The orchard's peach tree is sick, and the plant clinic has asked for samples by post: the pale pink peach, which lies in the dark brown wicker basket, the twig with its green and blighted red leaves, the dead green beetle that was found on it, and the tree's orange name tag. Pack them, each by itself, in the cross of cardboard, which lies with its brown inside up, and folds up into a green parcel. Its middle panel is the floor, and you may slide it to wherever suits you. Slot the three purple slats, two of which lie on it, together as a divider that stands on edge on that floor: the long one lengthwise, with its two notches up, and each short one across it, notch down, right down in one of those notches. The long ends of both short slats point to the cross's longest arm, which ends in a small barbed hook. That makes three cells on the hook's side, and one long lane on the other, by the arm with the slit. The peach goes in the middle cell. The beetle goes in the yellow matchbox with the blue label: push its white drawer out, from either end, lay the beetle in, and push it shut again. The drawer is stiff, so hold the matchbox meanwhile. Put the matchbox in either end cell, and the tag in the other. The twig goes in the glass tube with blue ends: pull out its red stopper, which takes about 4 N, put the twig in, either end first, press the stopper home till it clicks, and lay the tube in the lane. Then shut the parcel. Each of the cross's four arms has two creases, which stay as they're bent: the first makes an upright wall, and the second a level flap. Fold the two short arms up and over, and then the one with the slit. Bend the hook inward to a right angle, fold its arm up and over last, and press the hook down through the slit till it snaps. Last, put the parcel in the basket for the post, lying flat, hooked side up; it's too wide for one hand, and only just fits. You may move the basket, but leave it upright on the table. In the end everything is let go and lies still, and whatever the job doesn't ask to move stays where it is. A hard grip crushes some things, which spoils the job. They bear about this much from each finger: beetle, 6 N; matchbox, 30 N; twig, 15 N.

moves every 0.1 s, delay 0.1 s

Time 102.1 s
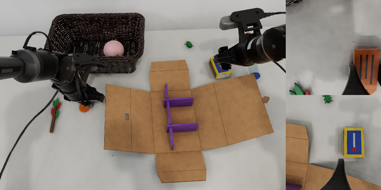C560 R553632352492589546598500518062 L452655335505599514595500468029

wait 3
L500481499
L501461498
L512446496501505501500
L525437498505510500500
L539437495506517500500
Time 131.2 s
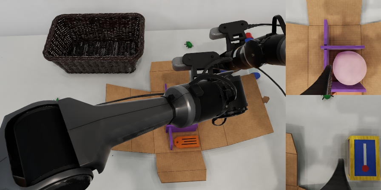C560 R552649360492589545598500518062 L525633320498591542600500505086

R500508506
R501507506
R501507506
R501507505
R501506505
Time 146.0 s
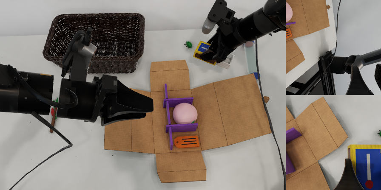C560 R539636362455586524549501587044 L498588293591540505540409490024

R521525514498505496500
R517523510498503496500
R513522507499503497500
R512522505499502497500
R511519504499502497500
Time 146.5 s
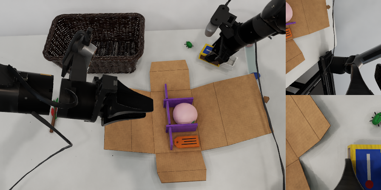C560 R544645367459588525553501585044 L498588293591540505540409490024

R509517502
R507515501
R506514501
R506514500
R505515499
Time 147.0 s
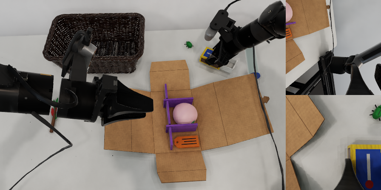C560 R545649368461588525554500584044 L498588293591540505540409490024

R505514499
R505512498
R505510497
R505508497
R505508497
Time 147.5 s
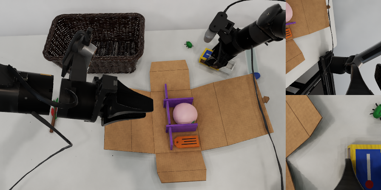C560 R545651369461588526554500584044 L498588293591540505540409490024

R505508497
R504507497
R503504498
R502502499
hold
hold
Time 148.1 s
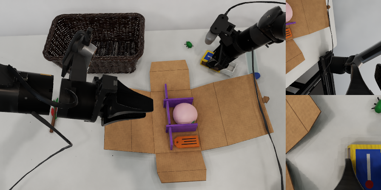C560 R547653368461589525555501584044 L498588293591540505540409490024

hold
hold
R500500500500500500519
R500500499500500500519
R500500499500499500510
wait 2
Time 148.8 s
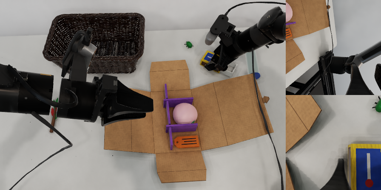C560 R547653368461589525555501584062 L498588293591540505540409490024

hold
R499482500
R499465500500501500500
R495462505499508499495
R491466511498514498495
R486477514496520498493
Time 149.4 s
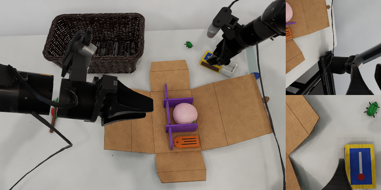C560 R547647369463589526559501581059 L498588293591540505540409490024

R482483513495522498493
R482485514495523497493
R483488514495524497493
R483491514495524497493
R484493513494525497493
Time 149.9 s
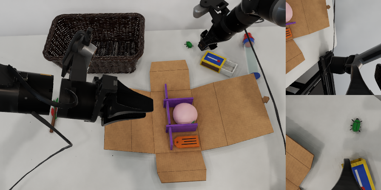C560 R541641375476593529581503558046 L498588293591540505540409490024

R489495508496517497493
R491495507496515497493
R490495507497513497493
R491495508497515498494
R494496505498510498500
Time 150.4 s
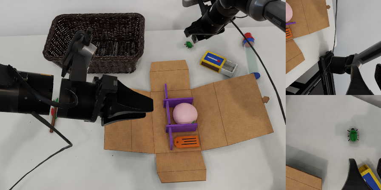C560 R536639379486595528593503536033 L498588293591540505540409490024

R493496504498508498500
R493496504498508498500
R493495505498510498500
R493495504498510498500
R493495504498510498500
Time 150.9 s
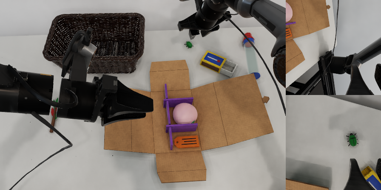C560 R534639381492596526597502523031 L498588293591540505540409490024

R495496503499506498500
R497497501500503498500
R498497500
R498497500
R498497500
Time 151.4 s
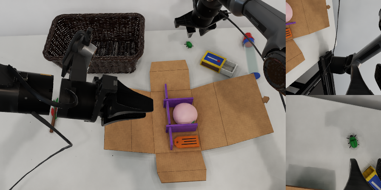C560 R533638382495597525599501516031 L498588293591540505540409490024

R498497500
R498497501
R499498501
hold
hold
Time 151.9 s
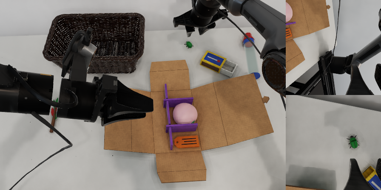C560 R533637382496597525599500516031 L498588293591540505540409490024

hold
R500510503498492500500
R501520507497485499500
R499527508496478498500
R501529508495478499500
R502519505496485500500
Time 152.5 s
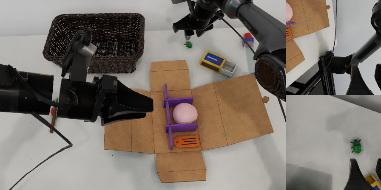C560 R532644385494597522595498532031 L498588293591540505540409490024

R501516504497490501500
R499513504499494501500
R499513504499496501500
R500510503499497501500
R500508502
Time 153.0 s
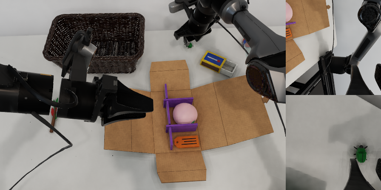C560 R532651386493598518590498544031 L498588293591540505540409490024

R500507502
R499507502
R499507503
R499507504
R499506504
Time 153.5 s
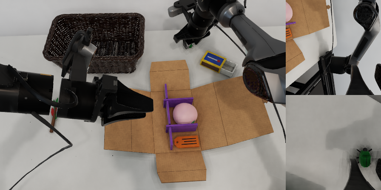C560 R532655386493598517589499545031 L498588293591540505540409490024

R499503503
R499500503
R499498503
R499498502
R500499502
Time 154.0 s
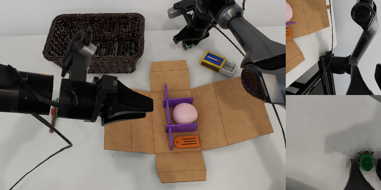C560 R532656387493598517589499545031 L498588293591540505540409490024

R500499502
R500499502
hold
R500499501501500501495
R500499501501500500495
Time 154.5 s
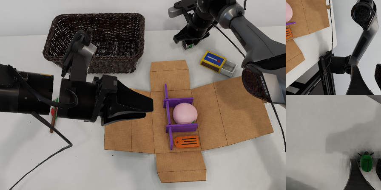C560 R532656387491598517589500545029 L498588293591540505540409490024

R500499500500500500495
R500497500500500500495
R500497500500500500495
R500498499500500500495
R500498499500500500495
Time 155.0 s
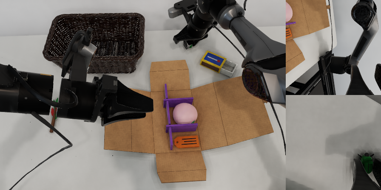C560 R531657387491598518589500545020 L498588293591540505540409490024

R500498499500500500495
hold
hold
hold
hold
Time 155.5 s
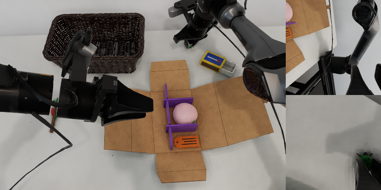C560 R532656387491598518589500545015 L498588293591540505540409490024

hold
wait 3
R502488499
R503475497499499500500
R513473487498493498500
R523476478496488496500
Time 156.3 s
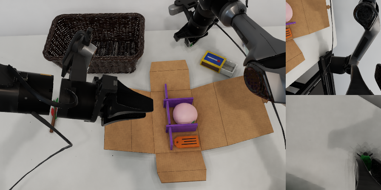C560 R532652386491598517589500546015 L498588293591540505540409490024

R522485480496489496500
R524492480497488496500
R526495476496486496500
R526495476496485496500
R528493476496484496500
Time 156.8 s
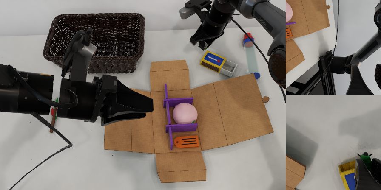C560 R542647376494599509579499561015 L498588293591540505540409490024

R527493476496485495500
R526493477497486496500
R518495485498490497500
R516496488498491497500
R515497489498492497500
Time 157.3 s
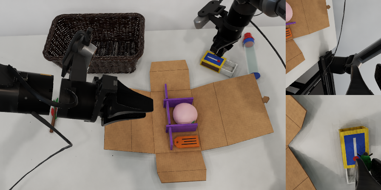C560 R552644367497600503567500574015 L498588293591540505540409490024

R515498488498492497500
R514498489498493497500
R512498491499494497500
R511498493499495497500
R510498494499496497500
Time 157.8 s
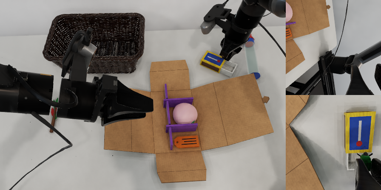C560 R556643362499600500560501580015 L498588293591540505540409490024

R510498494499496497500
R510499493499496497500
R509499495499497498500
R507500497
R505500499
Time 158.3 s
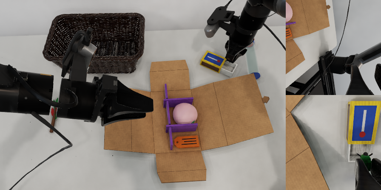C560 R558642360500600499556501583015 L498588293591540505540409490024

R504500500
R503500500
R503500500
R503500500
R502500500
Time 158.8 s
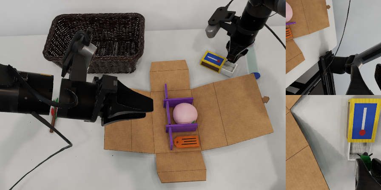C560 R559642360501600499556500583015 L498588293591540505540409490024

hold
hold
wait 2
R500507500
R501515500
R501520501
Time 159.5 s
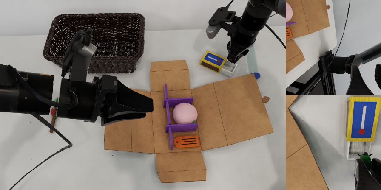C560 R559643360501600499556500583015 L498588293591540505540409490024

R501522501
R500522500
R500517499
R500515499
R500515499
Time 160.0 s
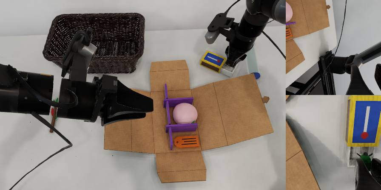C560 R560648360501600500556499583015 L498588293591540505540409490024

R500516499
R501517498
R501517498
R500514498
R500511499
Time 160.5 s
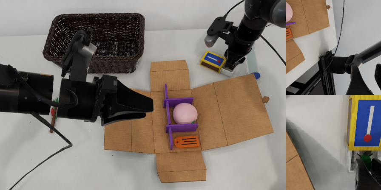C560 R560651360501600501556499583015 L498588293591540505540409490024

R500509499
R500508499
R500508499
R500507499
R500506499
